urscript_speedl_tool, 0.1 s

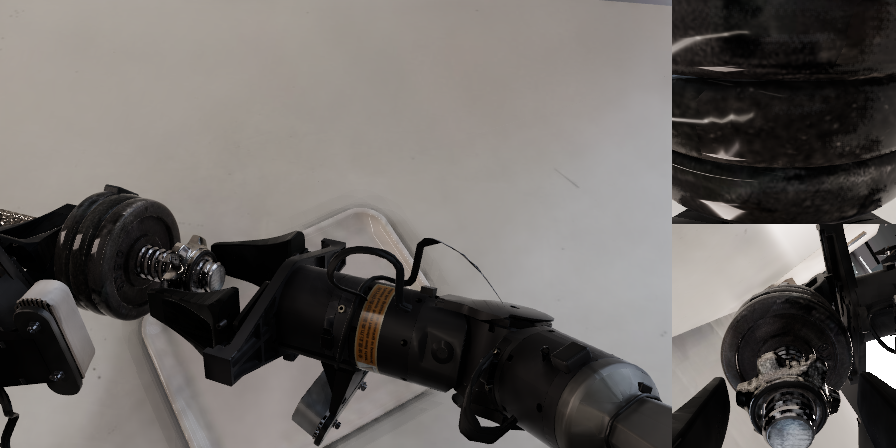R -99 476 214, -91 25 34, -42 -53 -74, 68. L -209 508 271, 41 33 85, 9 91 -39, 23. Camera 647, 0 88 48, 100 0 0

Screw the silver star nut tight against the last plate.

speedl(in_tool([-0.002, -0.003, -0.001, -0.04, -0.01, 0.09]), a=5) # right
rq_move(82) # right
speedl(in_tool([-0.004, 0.000, -0.002, 0.00, 0.00, 0.00]), a=5) # left
rq_move(255) # left
